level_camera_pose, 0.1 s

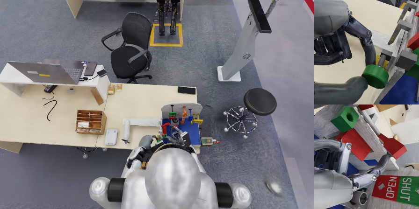R 62 1058 365, -99 -10 9, 9 1 100, 71, tips 52 100 119, 45 190 111, 15 109 55, -1 115 59, -24 114 57. L -13 1120 322, 60 79 13, 4 13 -99, 13, tips 39 -123 84, 42 -135 125, 17 -105 64, 1 -110 63, -23 -110 63. Camera 1316, -1 88 47, 100 1 0
R516765341401490509509501600071t500500500i500500500m500500500r500500500l500500500 L497780330560579513504513401013t500500500i500500500m500500500r500500500l500500500

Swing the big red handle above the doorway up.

R515764341401490509509501600077i500499500 L497780330560579513504513401006
